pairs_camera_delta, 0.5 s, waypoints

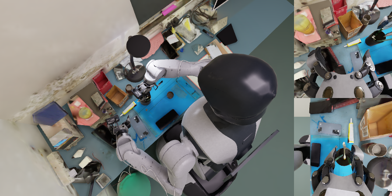R -47 -3 1182, -40 68 61, -69 -67 30, 43. L -176 135 1092, -32 -55 77, 92 -38 11, 121. Camera 1296, -1 -27 -96

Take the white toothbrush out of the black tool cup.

R: position x=-11 y=+22 z=+35 rotation rx=+0.9 ry=+1.5 rz=-1.0 grip=+1
